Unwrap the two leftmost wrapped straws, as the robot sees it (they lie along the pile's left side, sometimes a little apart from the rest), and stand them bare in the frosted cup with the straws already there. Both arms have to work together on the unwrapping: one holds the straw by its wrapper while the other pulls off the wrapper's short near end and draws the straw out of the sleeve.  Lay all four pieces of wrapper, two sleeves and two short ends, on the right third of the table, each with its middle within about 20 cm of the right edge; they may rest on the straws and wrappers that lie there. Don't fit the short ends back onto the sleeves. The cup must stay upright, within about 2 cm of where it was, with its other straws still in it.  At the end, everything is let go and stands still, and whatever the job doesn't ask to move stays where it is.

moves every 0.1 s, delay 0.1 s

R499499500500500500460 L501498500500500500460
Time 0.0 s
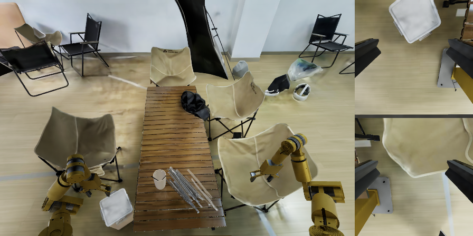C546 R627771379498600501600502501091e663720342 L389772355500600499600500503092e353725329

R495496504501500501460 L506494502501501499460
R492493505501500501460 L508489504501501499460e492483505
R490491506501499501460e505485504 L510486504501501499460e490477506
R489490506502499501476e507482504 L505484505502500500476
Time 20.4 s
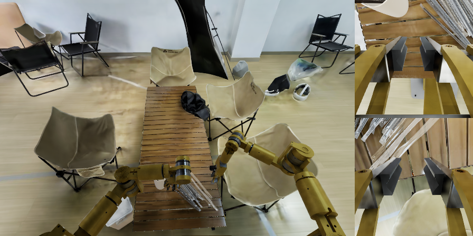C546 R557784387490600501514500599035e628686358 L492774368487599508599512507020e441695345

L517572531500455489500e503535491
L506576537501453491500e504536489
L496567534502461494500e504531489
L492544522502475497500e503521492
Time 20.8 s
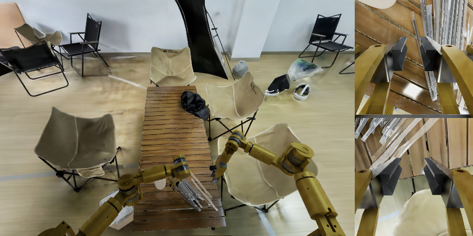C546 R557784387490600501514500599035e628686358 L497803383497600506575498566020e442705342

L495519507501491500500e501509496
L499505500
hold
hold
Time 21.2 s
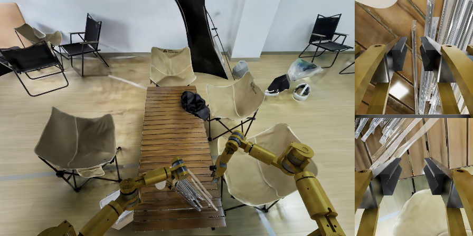C546 R557784387490600501514500599035e628686358 L495808384496600507569498572020e443710341

hold
L500503500
L500506499
L500508498
L500509498
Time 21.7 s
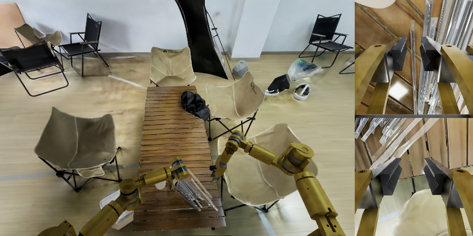C546 R557784387490600501514500599035e628686358 L496809385497600507569497572020e443710340

L499508499
L499507500
L500505500
L500504499e499495502
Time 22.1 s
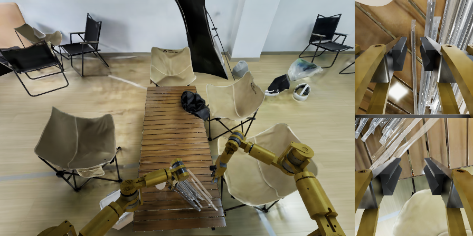C546 R557784387490600501514500599035e628686358 L495812385497600507569497572020e444711340

L500503499500500500494e498494503
L497501503500500500494
L499501502500499500492
L500502501
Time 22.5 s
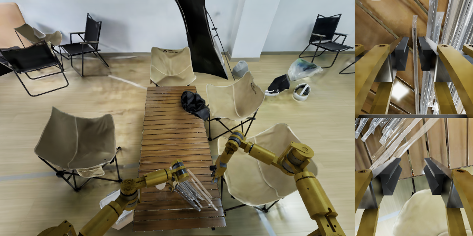C546 R557784387490600501514500599035e628686358 L495813384497600507569497573013e444710340

L500501500500500500493
L500501499500500500494
L500501499500500500495
L500500500500500500495
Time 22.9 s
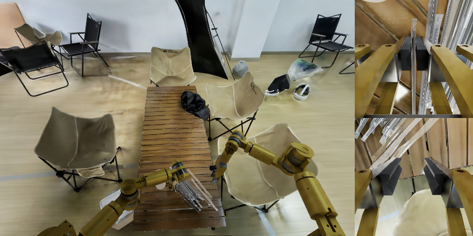C546 R557784387490600501514500599035e628686358 L496813384497600507569497572006e444710340

L500500500500500500495
L500500500500500500495
L500498500500500500504
L500495499
L500491500
L499488500
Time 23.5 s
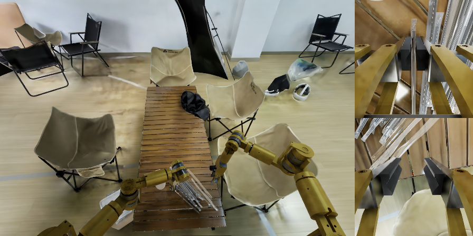C546 R557784387490600501514500599035e628686358 L496812384496600507569498572006e443709341

L500486500
L500486501e496487507
L500492501e498489505
L498497504
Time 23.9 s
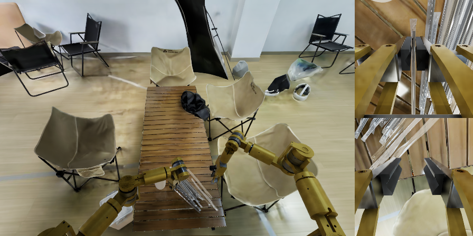C546 R557784387490600501514500599035e628686358 L496807384497600507569497572006e442706342

hold
hold
hold
L501500497e500501500
L503500491499498500500e500506498
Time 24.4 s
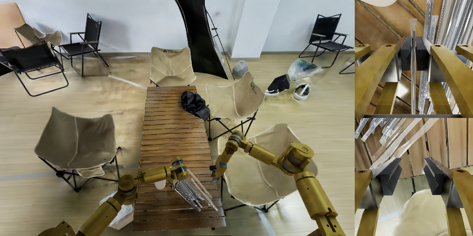C546 R557784387490600501514500599035e628686358 L496807384497600507569497572006e441706343

L505500484498495499500e500512496
L508499478498492498500e498518495
L510498477499489498500e498523493
L510496478499486497500e499526490
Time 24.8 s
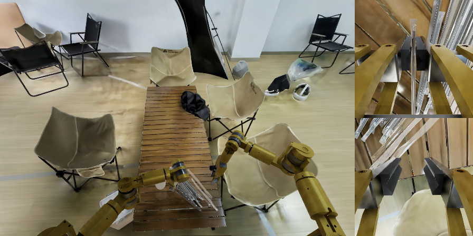C546 R557784387490600501514500599035e628686358 L497805379497600507559497581006e441712341

L508494481499483495500e497529489
L504494486499480494500e496530488
L499495491499478495500e497529486
L494496494499477495500e498526486
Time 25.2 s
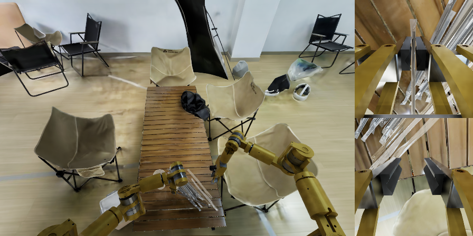C546 R557784387490600501514500599035e628686358 L498802375501600507532493594006e440723336

L491497495499479496500e497523487
L490500497498483497500e498517489
L495501497498490498500e500510493
L499501497499497499500e500504497
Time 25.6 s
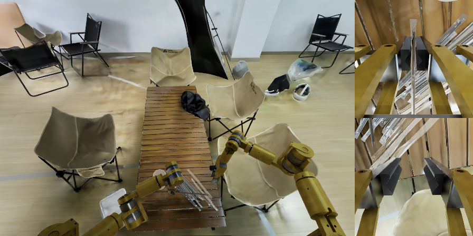C546 R557784387490600501514500599035e628686358 L494801374503600507508493599006e439730332

hold
hold
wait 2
R499498497e502497500
R498496487501498501500e508488499
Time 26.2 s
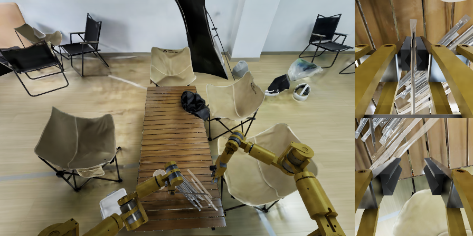C546 R558784386491600501514501599035e629684358 L494801373504600507508493599006e439730332

R501495474502495501500e514478498
R508496463501495500500e517472497
R515499461499497499500e516474496
R514500472e511482497
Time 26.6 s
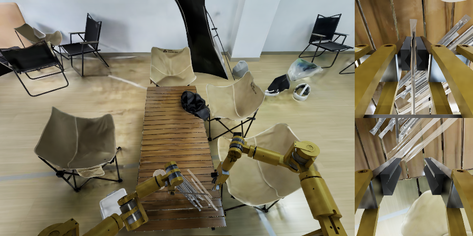C546 R559783372490599500508501600035e633677357 L494801373504600507508493599006e439730332

R507500489e504492499
R502499498
hold
hold
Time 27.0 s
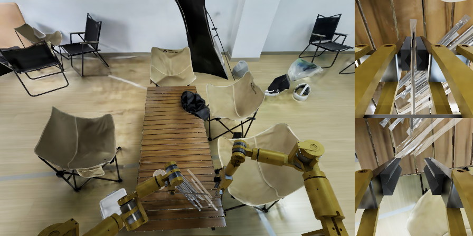C546 R561783369490600500508500600035e632676357 L494801373504600507508493599006e439730332

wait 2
R488517503e486512503
R467548503500499499500e462534506
R462557496e456541505
R478533490e476524501
R493509494
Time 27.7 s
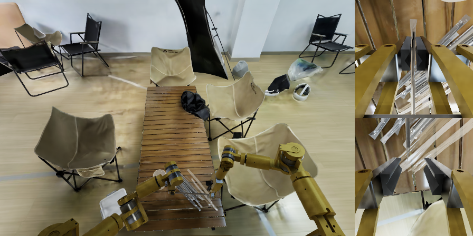C546 R550799369491600500507501600035e624684358 L494801373504600507508493599006e439730332

hold
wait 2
R500500500500499500495
R500500500500499500495
R500500500500500501492
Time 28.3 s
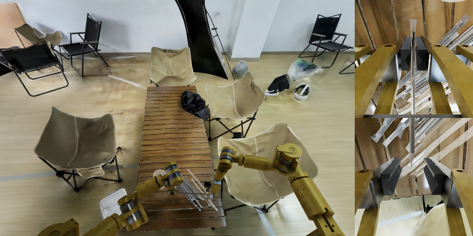C546 R550799369491600500507501600031e623685358 L494801373504600507508493599006e439730332

R500500500500500501492
R501500500500500500492
R500500500500500500492
R499500500500500500492
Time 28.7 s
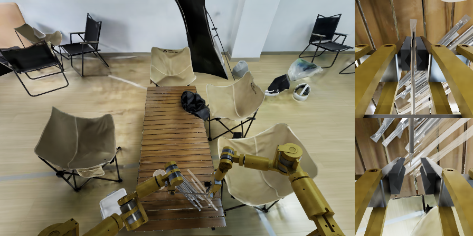C546 R550799369490600500507501600020e623685358 L494801373504600507508493599006e439730332

R500500500500500500492
R500500500500500500493
R500500500500500500494
R500500500500500500495
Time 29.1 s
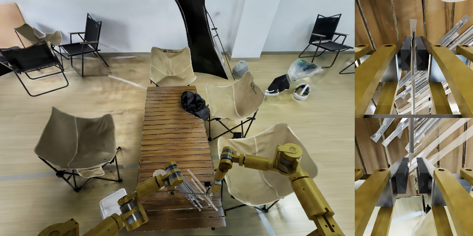C546 R550799369490600500507501600009e623685358 L494801373504600507507493599006e439730332

R500500499500500500495
R500500499500500500495
R500500500500500500495
R500500500500500500495
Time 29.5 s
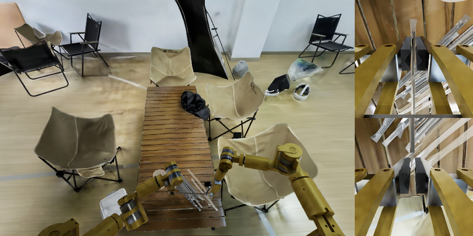C546 R550799369490600500507501600007e623685358 L494801373504600507508493599006e439730332

R500500500500500500506
hold
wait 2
R513498500e512498500
R538496498e537495498
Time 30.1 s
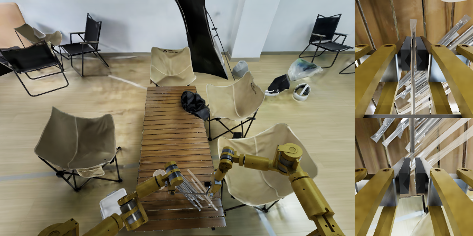C546 R550799369489599500507501600007e626685358 L495801373504600507508493599006e439730332

R545495498e543494497
R526497501e524497497
R507499501
hold
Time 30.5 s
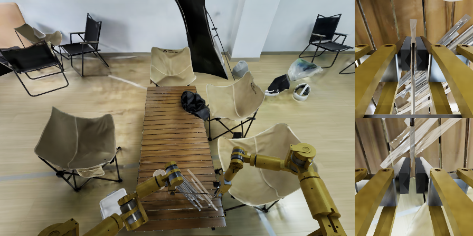C546 R563798368490600500507501600007e636684357 L495801373504600507507493600006e439730332

hold
hold
R501500500500500500509
hold
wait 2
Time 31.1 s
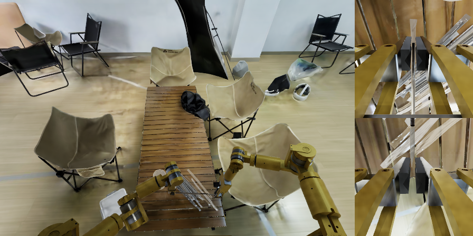C546 R563798368490600500507501600007e638684357 L495801373504600507507493600006e439730332

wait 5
R507499500e506500499
R522498499e520498496
R526497499e524498495
R515498500e513499497
R504500501
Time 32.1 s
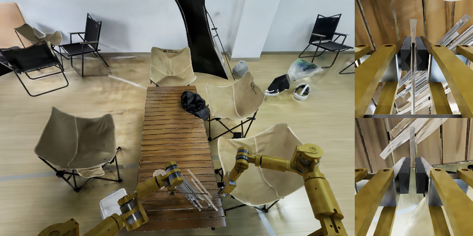C546 R570797368490599500507501600007e642683356 L495801373504600507507493600006e439730332

hold
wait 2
R495510491e493507502
R482532472500500499500e479522504
R470546454e468535505
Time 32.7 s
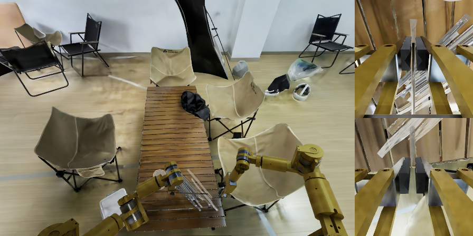C546 R568802365491600502509499600007e640686356 L495801373504600507507493600006e439730332

R472538454e472532502
R486518474e487516500
R496504492
hold
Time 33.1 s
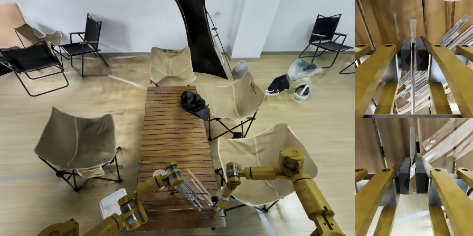C546 R561812352491600500506501600007e633695357 L495801373504600507507493600006e439730332

hold
hold
R500501500500500501529
R500500500500500501529
R501500500500500500521
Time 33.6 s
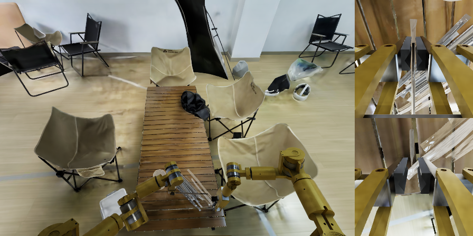C546 R560812353491600500507500600031e633695357 L495801373504600507507493600006e439730332

R500500500500500500505
hold
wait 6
R507492511e505493500
R522472533500500499500e518476499
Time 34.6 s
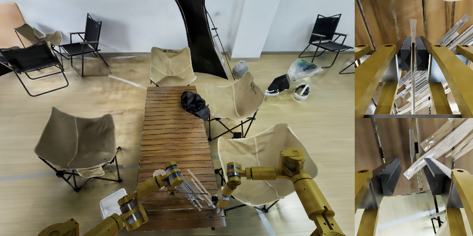C546 R561811353490600500506501600035e635692357 L495801373504600507507493600006e439730332

R531455549e528465497
R524458542e524470496
R511479521e513485497
R502494507
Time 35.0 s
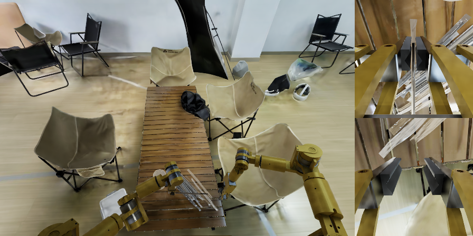C546 R570797369491600501508500600035e642684356 L495801373504600507507493600006e439730332

hold
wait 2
R487502502e489502502
R458505505e460505507
R434508503e436506507
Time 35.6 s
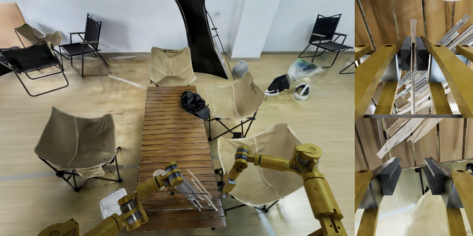C546 R564797370492600501508500600035e636684357 L495801373504600507507493600006e439730332

R441506498e444505503
R471503496e473502500
R492501498
hold
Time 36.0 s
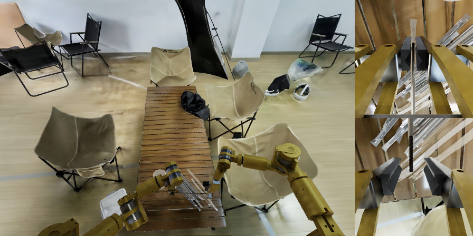C546 R548799370490600501506500600035e621685358 L495801373504600507507493600006e439730332

hold
hold
R500500500500500501494
R500500500500500501494
R501500500500500500489
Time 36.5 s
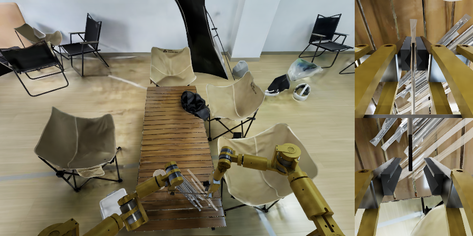C546 R548799370490600501507500600030e621685358 L495801373504600507507493600006e439730332

R500500500500500500489
R500500500500500500489
R500500500500500500489
R500500500500500500491
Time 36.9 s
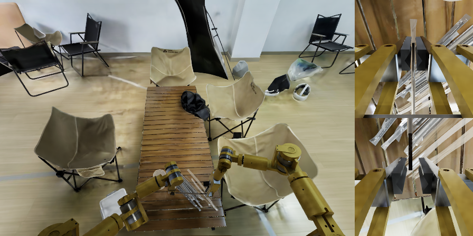C546 R548799370490600501507500600014e622685358 L495801373504600507507493600006e439730332

R500500499500500500492
R500500500500500500495
R500500500500500500495
hold
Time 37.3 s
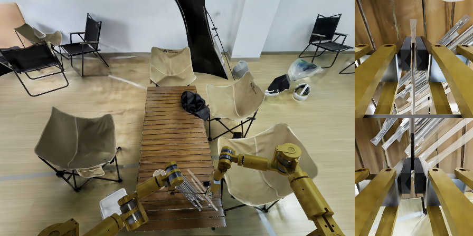C546 R548799370490600500506500600004e622685358 L495801373504600507507493600006e439730332

hold
hold
R500500500500500500504
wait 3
R505500500e504501500
R517500499498500500500e517503500
R533499498e534507499
R547498498497501501500e550509495
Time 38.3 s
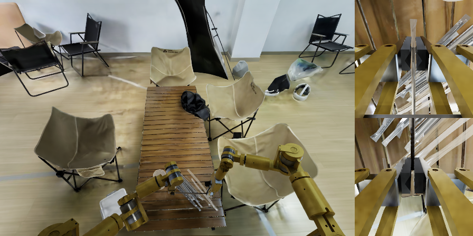C546 R554798369490599499506502600004e630687357 L495801373504600507507493600006e439730332

R558497497497501501500e561509490
R566495498e568509484
R569493497500501501500e570508477
R570492497e568505471
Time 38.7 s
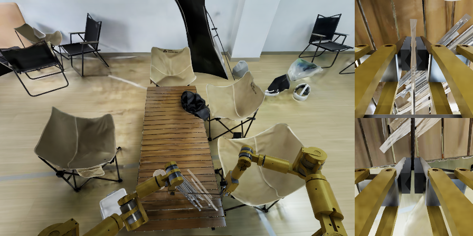C546 R579796367488599497505504600004e653690352 L495801373504600507507493600006e439730332

R568492496502502500500e561502468
R559493496503502499500e550500469
R546494496502502498500e536500474
R529496498e521500484
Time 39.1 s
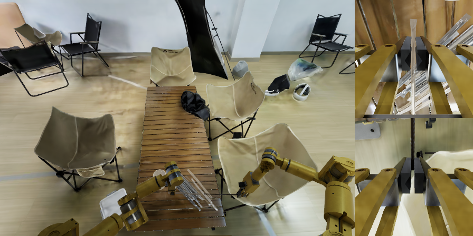C546 R603793366490599500507501600004e673691342 L495801373504600507507493600006e439730332

R512498499e509500493
R503500500
hold
hold
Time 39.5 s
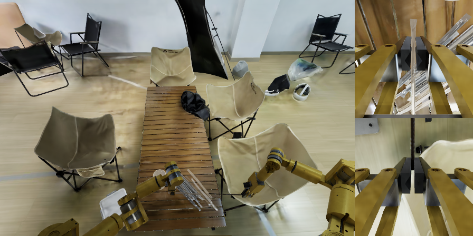C546 R605793366490599500507501600004e676691339 L495801373504600507507493600006e439731331

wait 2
L504503506503501500500e500501499
L516508522512506500500e501504495
L531512536521512499500e501508491
L545512536526518499500e501512488
L554509525526522499500e502512486
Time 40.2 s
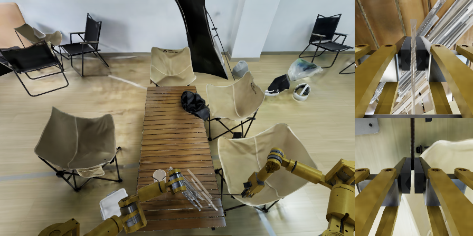C546 R605793366490599500507501600004e676691339 L508804387509594532522466592006e440733329

L552507510521522499500e501512487
L535505500513515499500e500508491
L513504497505506500500e499504496
L502502499
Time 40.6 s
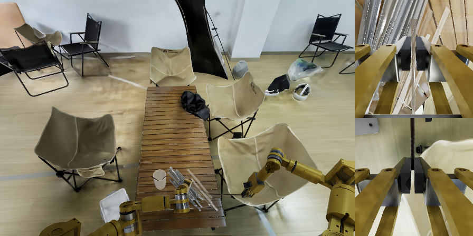C546 R605793366490599500507501600004e676691339 L523806389519585548540448576006e440736325

hold
hold
hold
L500500500500500500516
L500500500500500500516
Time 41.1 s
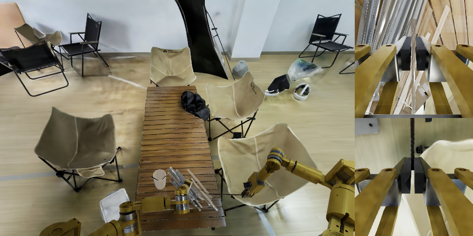C546 R605793366490599500507501600004e676691339 L523806389519585548540448576008e440736325

L500500500500500500512
hold
hold
hold
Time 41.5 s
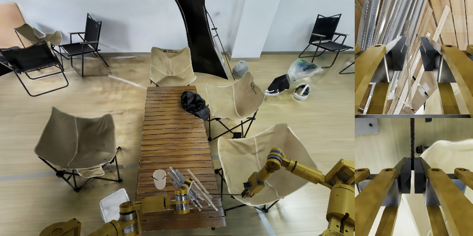C546 R605793366490599500507501600004e676691339 L523806389519585548540448576020e440736325

hold
L499496499
L499493498
L498490497
L497488497
L498493499
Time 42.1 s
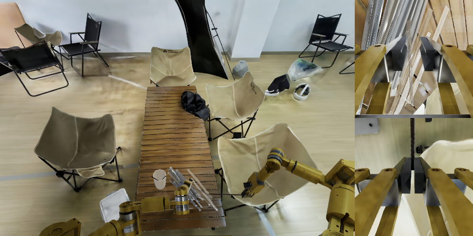C546 R605793366490599500507501600004e676691339 L522803387519586548541448575020e440736325

L500498500
hold
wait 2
L496500498498500500500e498500502
L485500492495498500500e492501505
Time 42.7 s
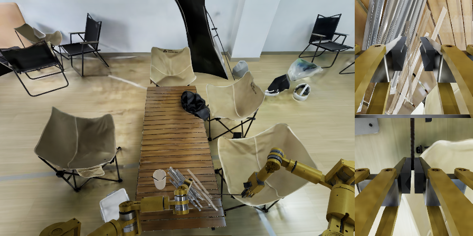C546 R605793366490599500507501600004e676691339 L521803387519586547541449576020e438736327

L470500484490495501500e484501510
L456497476486494502500e477501513
L446491471485494502500e470502516
L438485467485495502500e465502516
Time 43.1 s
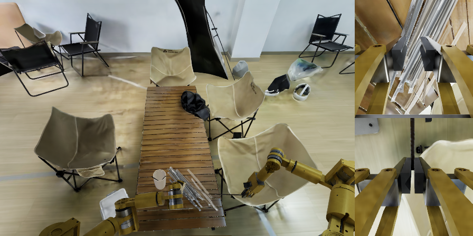C546 R605793366490599500507501600004e676691339 L504802376513594531536466587020e430737331

L430479467486497503500e462501516
L426474469488499504500e462499515
L426472474491501505500e464498513
L429473480495502506500e467497510
